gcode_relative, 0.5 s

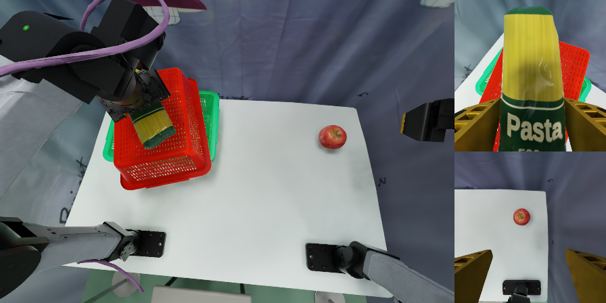R 275 -358 304, 45 1 -89, 0 -100 -1, 93. L 338 239 263, 44 33 -84, 58 -81 -1, 74. Camera 93 6 612, 34 5 -94, 7 -100 -3

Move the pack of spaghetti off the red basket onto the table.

T2 G91 G1 X0.0 Y0.6 Z-0.5 A0.0 B0.2 C0.2 S33.1
